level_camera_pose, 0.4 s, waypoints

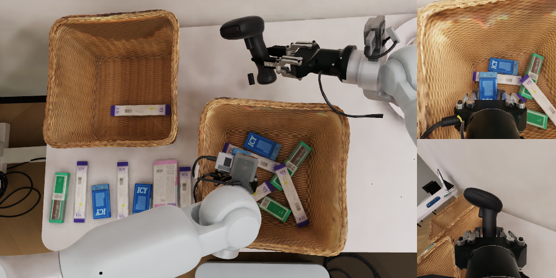R 35 725 288, -87 40 29, 48 52 71, 35. L -19 846 57, 2 95 32, 96 7 -26, 43. Camera 905, -10 98 15, 99 10 0
R509681322413540529548552571035 L495712264502595532596507474043

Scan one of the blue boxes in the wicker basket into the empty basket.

R509681322413540529548552571000 L493677277508593534597501475039
